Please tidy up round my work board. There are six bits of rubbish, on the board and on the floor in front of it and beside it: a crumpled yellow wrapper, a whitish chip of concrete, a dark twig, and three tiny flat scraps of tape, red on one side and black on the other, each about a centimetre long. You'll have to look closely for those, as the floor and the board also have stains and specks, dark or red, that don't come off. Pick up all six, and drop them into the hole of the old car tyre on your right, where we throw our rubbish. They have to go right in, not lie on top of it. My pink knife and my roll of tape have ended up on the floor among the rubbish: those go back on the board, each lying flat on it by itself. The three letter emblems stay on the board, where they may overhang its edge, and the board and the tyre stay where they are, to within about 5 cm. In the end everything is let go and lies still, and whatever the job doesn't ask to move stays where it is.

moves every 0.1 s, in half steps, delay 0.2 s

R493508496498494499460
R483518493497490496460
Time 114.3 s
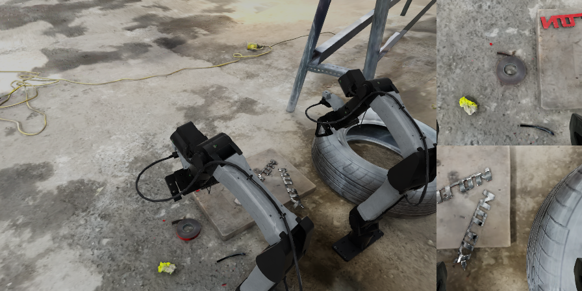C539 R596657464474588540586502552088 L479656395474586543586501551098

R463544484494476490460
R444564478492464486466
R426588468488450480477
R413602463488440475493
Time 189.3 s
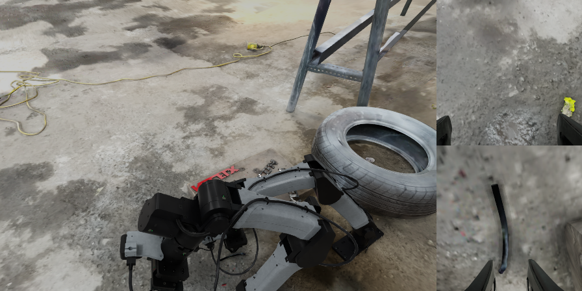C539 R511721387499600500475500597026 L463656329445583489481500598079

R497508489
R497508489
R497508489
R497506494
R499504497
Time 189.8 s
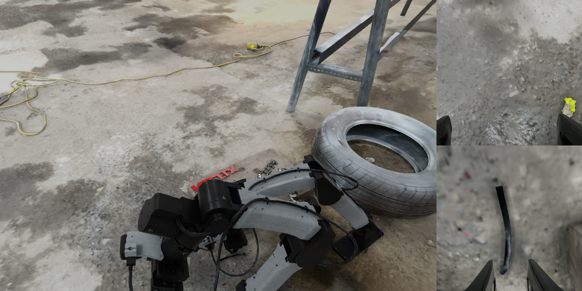C539 R510722385499600500472500596026 L463655329445583489480500598079

hold
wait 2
R502514501
R502530501
R505546503
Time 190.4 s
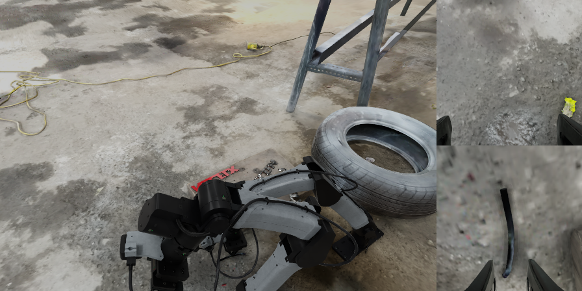C539 R509722385498600500472499596026 L463655329445583489480500598079

R519558503500500491500
R520560504500500491500
R520558504500500491500
R523544504500500491500
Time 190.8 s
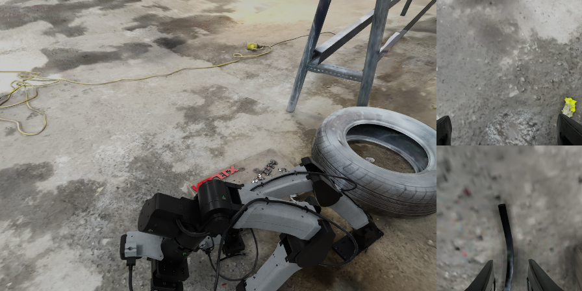C539 R508729385496600500472499596026 L463655329445583489480500598079

R523534504500502491500
R520526504501502494500
R519522503
R519520503501502494495
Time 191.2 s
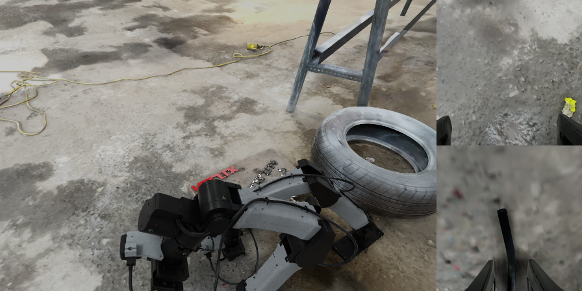C539 R509732385497600500472499596026 L463656329445583489480500598079

R517516502500502496495
R516514504500502496494
R517514502501502494494
R516512504501502494494
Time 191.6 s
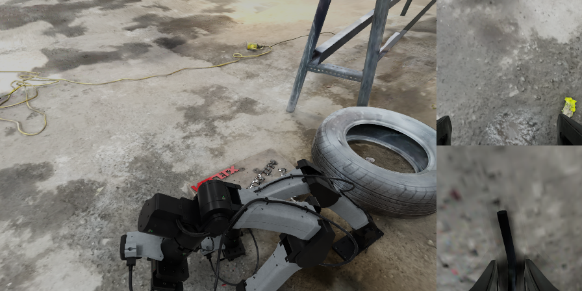C539 R509732385497600499472500596020 L463656329445583489480500598079

R516512504501502494494
R515512506501500494494
R513512505501500494495
R511512504500500496495
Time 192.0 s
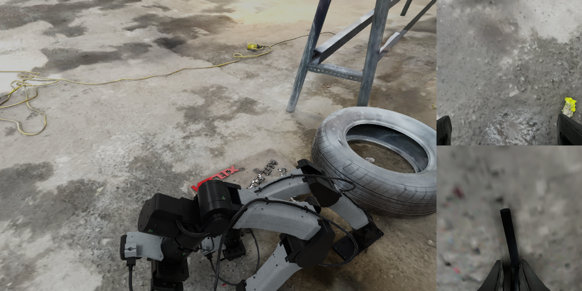C539 R510732385498600499472500596011 L463656329445583489480500598079

R510512503500500496495
R510512503500500496495
R509512505500502496495
R509512505500502496495
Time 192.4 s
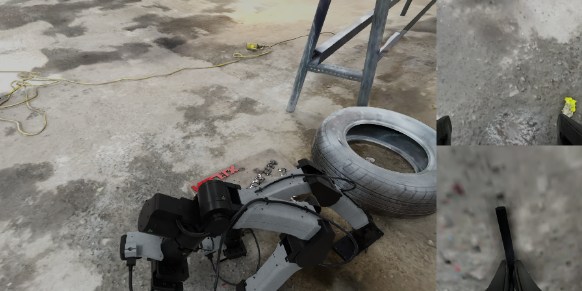C539 R510732385498600499472500596006 L463656329445583489480500598079

R510512503501500494507
R506500501
R504486502
R499466502
R490446501
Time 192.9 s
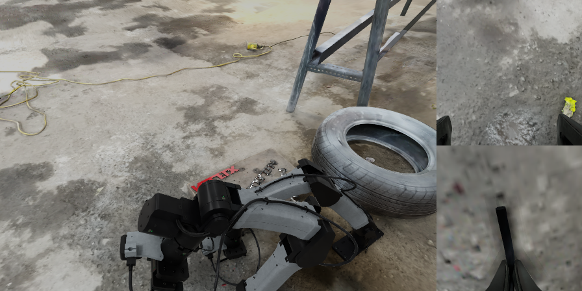C539 R511732385500600499472501596006 L463656329445583489480500598079

R475430500500500509500
R467420498499502513500
R469434499498502515500
R469448499498500515500
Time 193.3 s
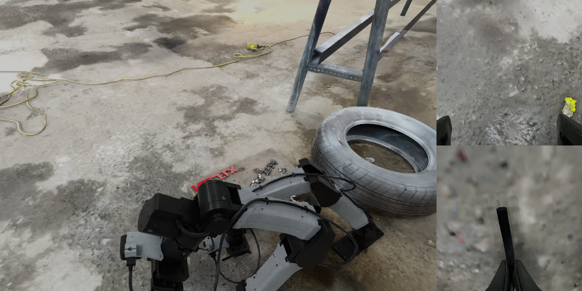C539 R514727385505600500472502596006 L463656329445583489480500598079

R473458499498500512500
R473458499498500512500
R473460499499500513500
R473462499499500513500
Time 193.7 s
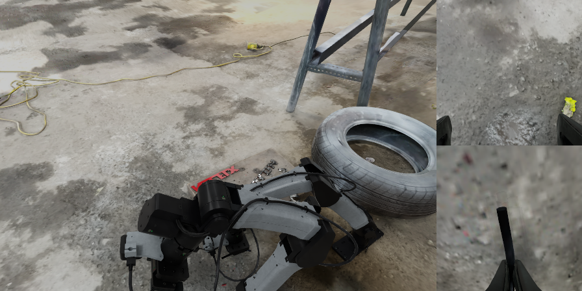C539 R513726385505600500472501596006 L463656329445583489480500598079

R479468500499500511500
R487476502498500508500
R493482501
R496486498
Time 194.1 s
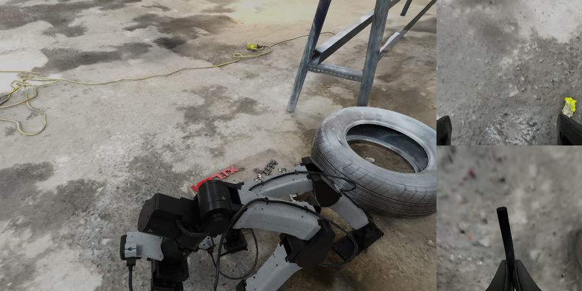C539 R511723385501600499472501596006 L463656329445583489480500598079

R496486498
R498486499
R498488499
R498492499
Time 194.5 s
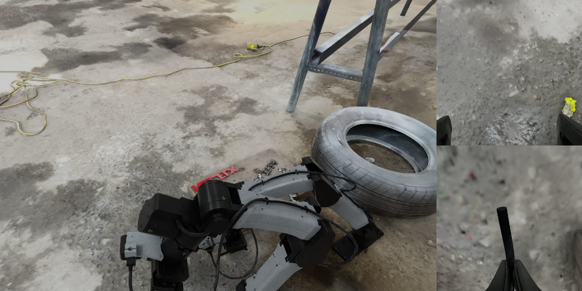C539 R510722385500600499472501596006 L463656329445583489480500598079

hold
hold
hold
R510496508500502500504
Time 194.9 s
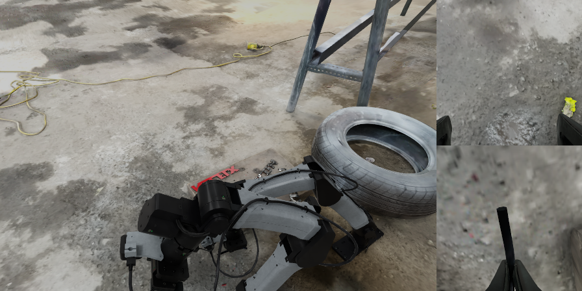C539 R510721385499600499471501596006 L463656329445583489480500598079

R519488515
R550472534502508501500
R577464554502512501500
R603454578501520503500
R617446590501524503500
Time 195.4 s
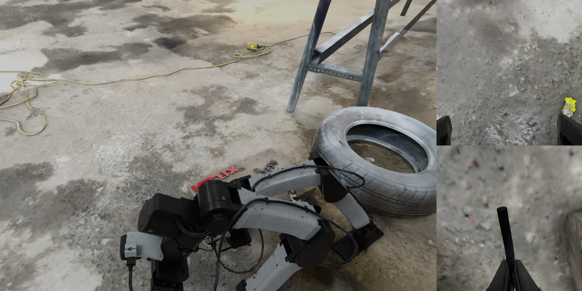C539 R516715388497600499474500596006 L463656329445583489480500598079

R629444597501530503500
R631448598501532503500
R637456596500538500500
R639462595501542498500
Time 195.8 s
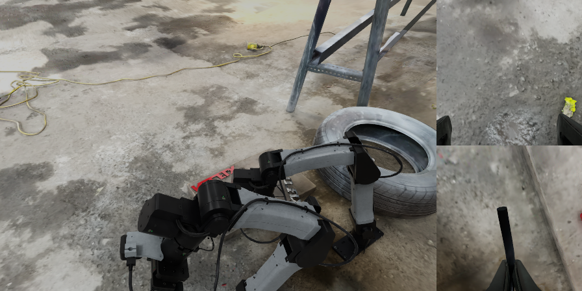C539 R538699406489599500492499600006 L463656329445583489480500598079

R640466594501548498500
R638466593501554498500
R638468594499562497500
R638472594499568497500
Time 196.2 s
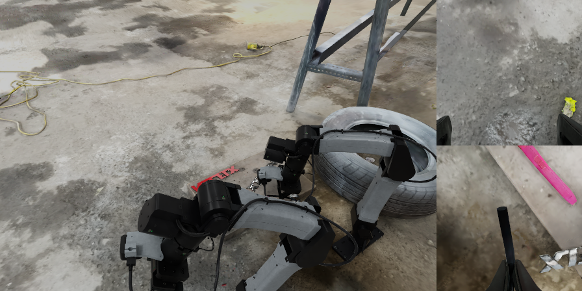C539 R561688423485599505521498598006 L463656329445583489480500598079

R638478594499576497500
R637478592499580497500
R634478592499584497500
R631472598500586500500
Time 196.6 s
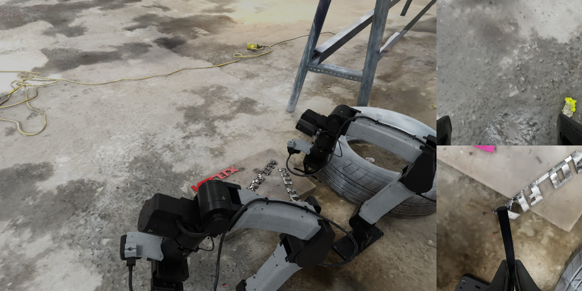C539 R586680440487598513562498578006 L463656329445583489480500598079

R630468604504584502500
R630472604503582499500
R632484605498574499500
R636492605498570499500
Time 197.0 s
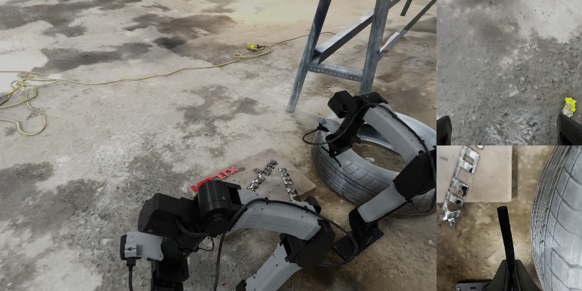C539 R606673455493597523590497543006 L463656329445583489480500598079

R639500604498562499500
R640506607500556500500
R641518612501548498500
R643530613501542498500
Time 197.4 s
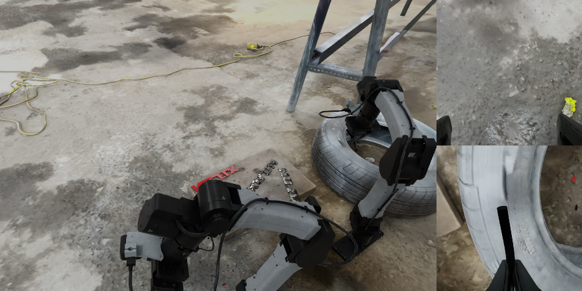C539 R633669474503596527600496501006 L463656329445583489480500598079

R640552610501536498500
R640570607500532500500
R627602593498526499500
R614628583500522500500
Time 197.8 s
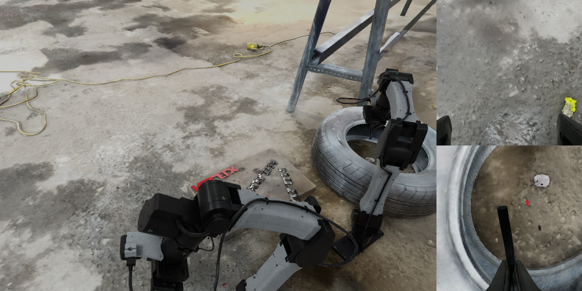C539 R656674492511595530598495480006 L463656329445583489480500598079

R581640556497516501500
R555656528488512505500
R530640508484506507500
R517616498485506506500
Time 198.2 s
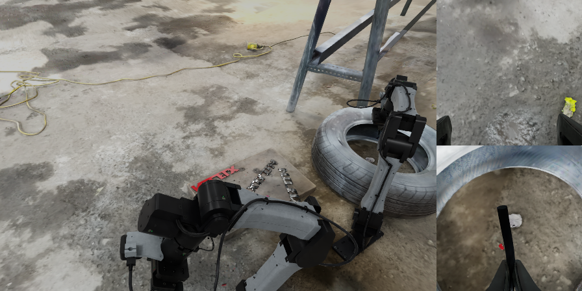C539 R669686503516592536596494472006 L463656329445583489480500598079

R509584491487504507519
R505564491488504505519
R505556491488504505511
R505554491488502505500
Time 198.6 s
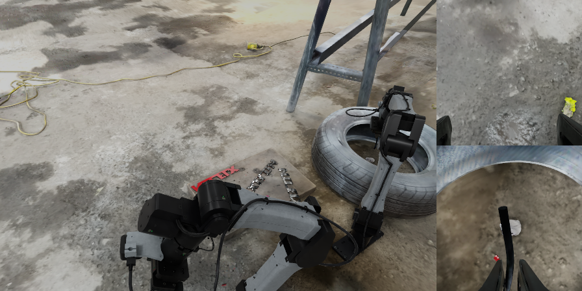C539 R671694504516592535596494471023 L463656329445583489480500598079

R505554491488502505500
R505554491488504505500
R504548493488502505500
R503532495494502503500
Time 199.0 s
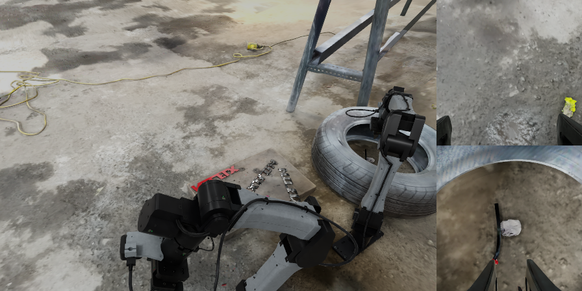C539 R671698504515594532596495471023 L463656329445583489480500598079

R502512496
hold
hold
hold
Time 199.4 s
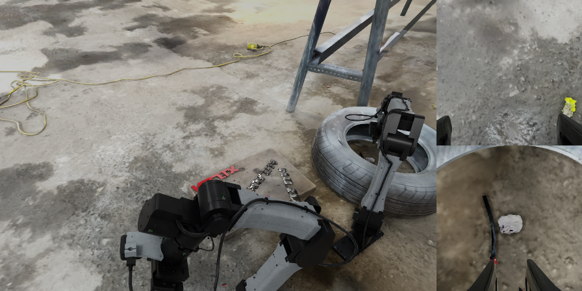C539 R672701503514595530596495471023 L463656329445583489480500598079

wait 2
R496484500
R492472498
R476434494504498497500
R463396493510496494500
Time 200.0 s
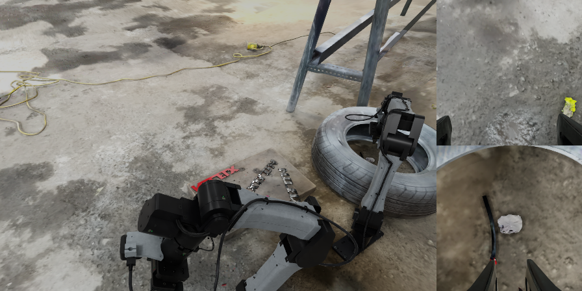C539 R671702502514595529596495471023 L463656329445583489480500598079

R431358489521490491500
R395334483526484489500
R362350469528474490500
R348380461527470492500
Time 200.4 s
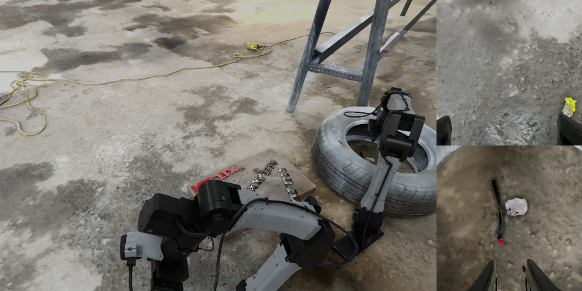C539 R659686497513594532597494477023 L463656329445583489480500598079

R336428446520464497500
R331464438512462500500
R330490436511458501500
R332498437513454501500
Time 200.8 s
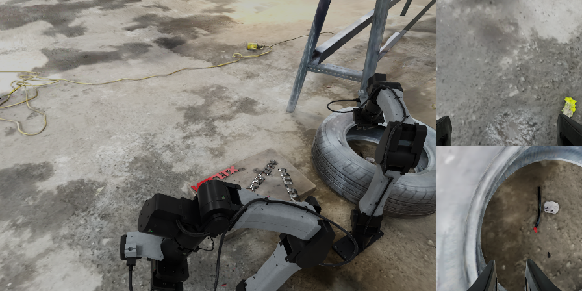C539 R635674490508589544600493496023 L463656329445583489480500598079

R334504436515452502500
R336510437516450504500
R339518436513448505500
R340524434512448507500
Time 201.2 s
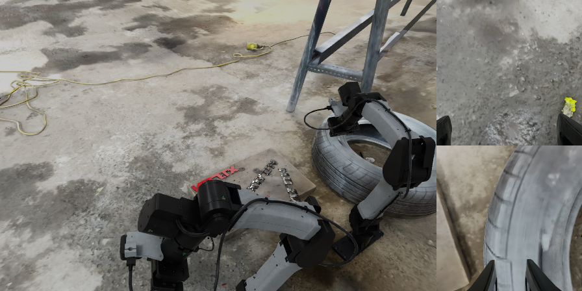C539 R605676480493586551596492527023 L463656329445583489480500598079

R340530434511450509500
R343534433510450508500
R345538433509454509500
R346540435507456508500
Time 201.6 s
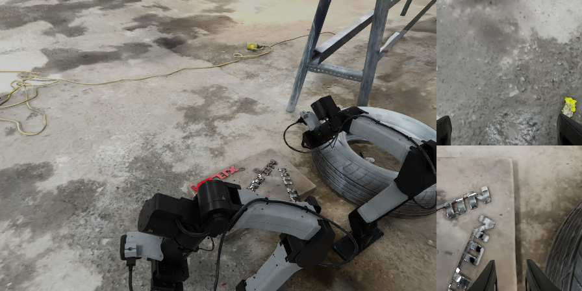C539 R572682469469580551580493560023 L463656329445583489480500598079

R346552435505460507500
R346560435503462506500
R350562433502466505500
R351562434502468505500
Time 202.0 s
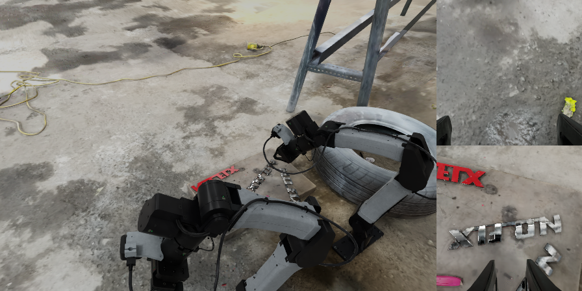C539 R547688460452575546564494576023 L463656329445583489480500598079

R349562435501472507500
R349560435502474508500
R343552436503478511500
R334534440503480515500
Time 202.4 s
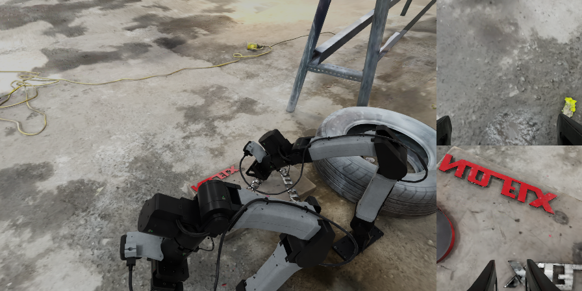C539 R519703448441572536547494588023 L463656329445583489480500598079

R330528443504482518500
R329530442503484520500
R330534440501486519500
R331536438500486516500
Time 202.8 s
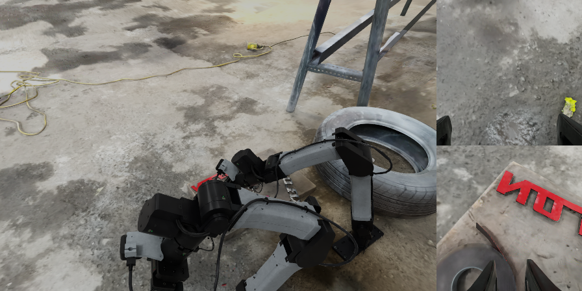C539 R492713439432567530537496593023 L463656329445583489480500598079

R329532437499488518500
R329528437500488521500
R349520442501492519500
R371516447500494516500
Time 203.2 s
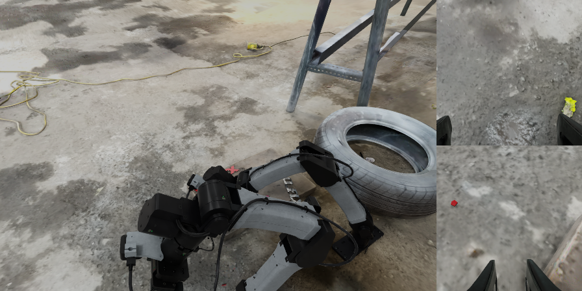C539 R468721431426562525530498595023 L463656329445583489480500598079

R409504461499496511500
R438496472498498508500
R464490482499500506500
R478488486499500506500
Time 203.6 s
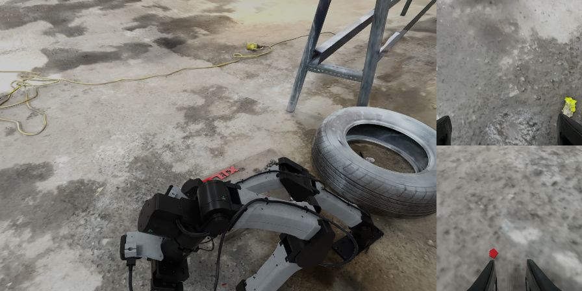C539 R452725425422558523527499596023 L463656329445583489480500598079

R486492483
R486494483
R486494483
R486494483
R491496484
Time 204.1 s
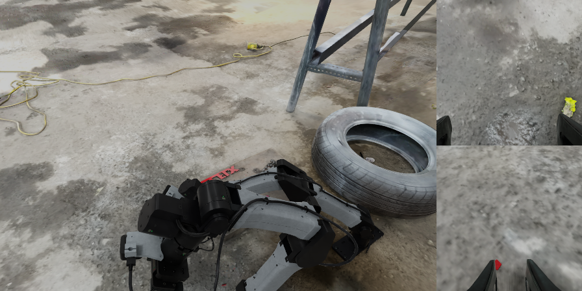C539 R450725426421557523527499596023 L463656329445583489480500598079

R496498491
hold
hold
hold
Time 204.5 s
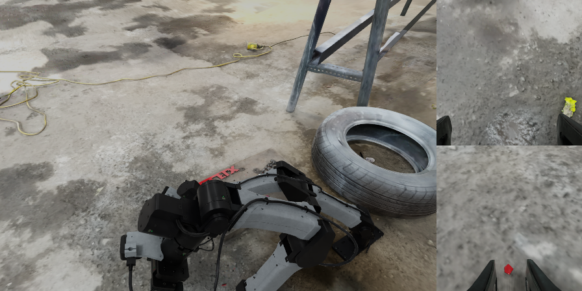C539 R449724423420556522527500596023 L463656329445583489480500598079

hold
R492514502
R484524500
R487540499
R496550500
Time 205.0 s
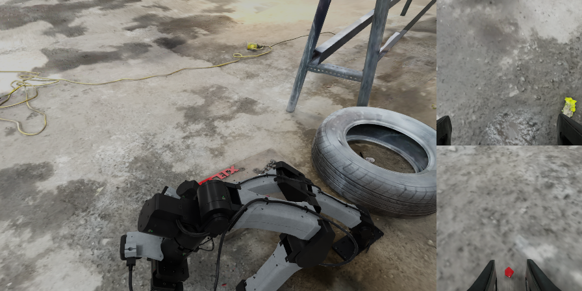C539 R447726423420556522527500596023 L463656329445583489480500598079

R501544498
R501532498
R504522497
R508526498
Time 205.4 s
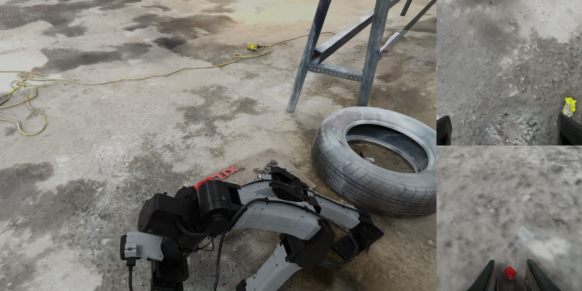C539 R447732424420556523527500596023 L463656329445583489480500598079

R513530498
R514534496
R515534497499500493500
R514532496
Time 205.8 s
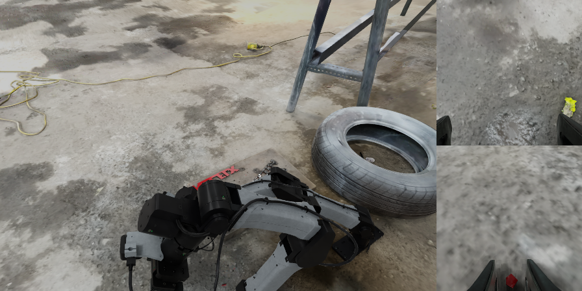C539 R446731424419554523527500596023 L463656329445583489480500598079

R514530496500500496495
R514530496500500496495
R511524497500498496494
R513524498499498493494
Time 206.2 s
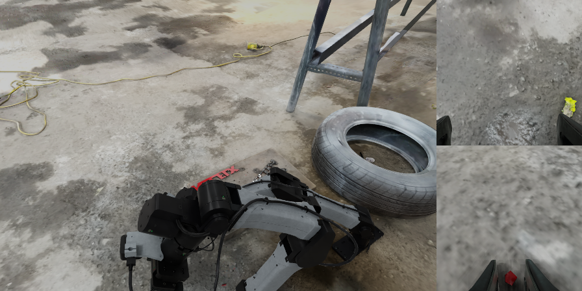C539 R446732424419553523527500596019 L463656329445583489480500598079

R513524498499498493494
R513522501499500493494
R512522502499500493495
R509520500499500493495
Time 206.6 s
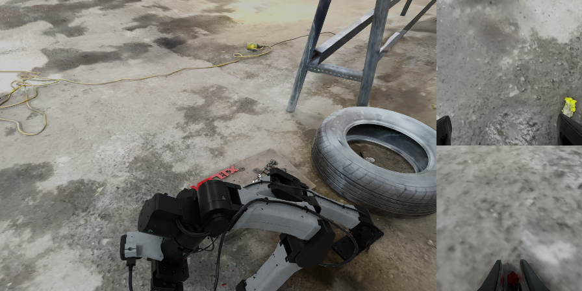C539 R446732423418553523527501596011 L463656329445583489480500598079

R507520499499500493495
R507518499498500495495
R506518501498500495495
R506518501498500495495
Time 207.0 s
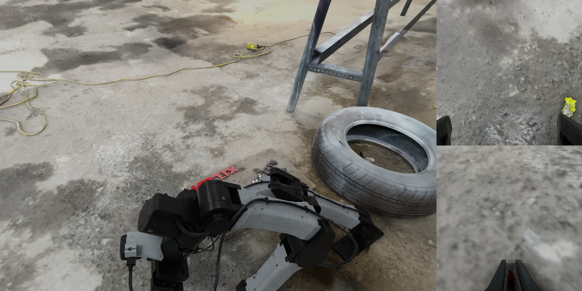C539 R446732422418553522527500596007 L463656329445583489480500598079

R504502500500500496507
R502486501
R504474500
R504462500
R510450499
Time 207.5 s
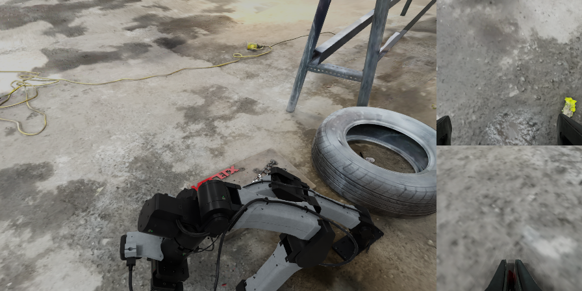C539 R448732422420556522527500596007 L463656329445583489480500598079

R515438497
R514430499501500507500
R512422500501500510500
R502420501502500513500
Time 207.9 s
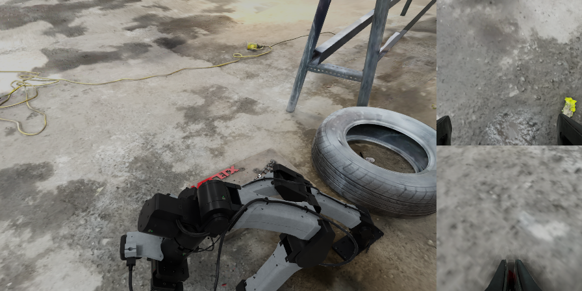C539 R452732422423560522527499596007 L463656329445583489480500598079

R495422502501500514500
R486422501502500517500
R481422501502500517500
R478422502502500517500
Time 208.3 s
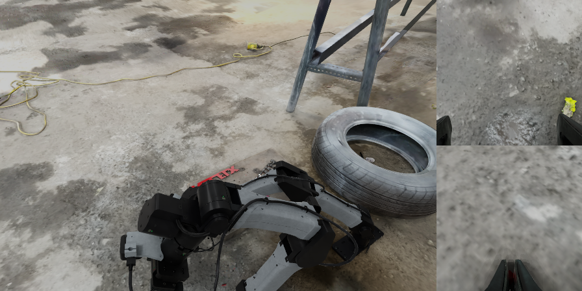C539 R456732422425562522527498596007 L463656329445583489480500598079

R478422502502500517500
R478422502501500519500
R478422502502500517500
R480426503502500517500
R480434503500500516500
R486454501500500512500
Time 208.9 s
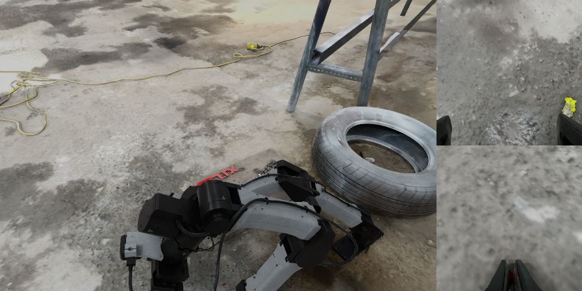C539 R455727422423560522527499596007 L463656329445583489480500598079

R488476500501500507500
R491488500
R493490501
R492492502
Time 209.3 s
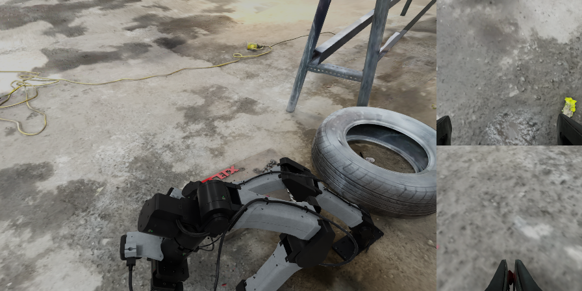C539 R454724422422558522527499596007 L463656329445583489480500598079

R495498502
hold
R500508500
R503510499
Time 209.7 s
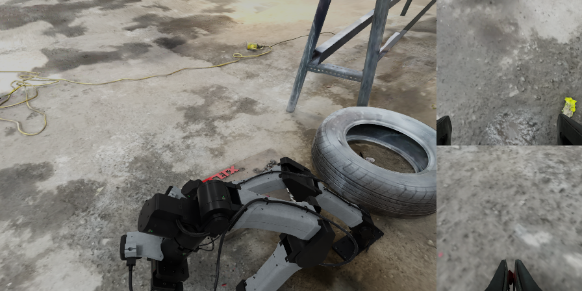C539 R453721422420556522527500596007 L463656329445583489480500598079

R503510499
R503510499
R502510501
R502510501
R503508499
R503508499
R511498501
R519488506
R551466515499502493500
R582438525496506491500
R617404540496510491500
R640388552495512493500
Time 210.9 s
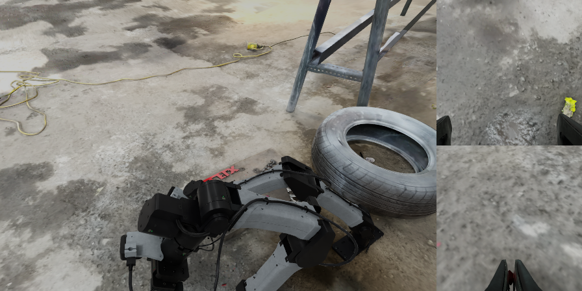C539 R462719423424561523528499596007 L463656329445583489480500598079

R659402556493516492500
R669422554492516489500
R673446550490518485500
R674456548488520484500
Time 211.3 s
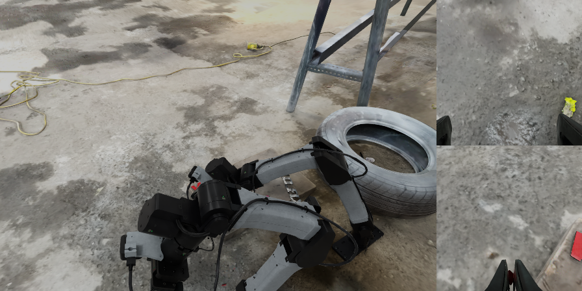C539 R487700433429564529537499593007 L463656329445583489480500598079

R673458547487522486500
R674458546487524486500
R676464545488526489500
R675468544487528491500
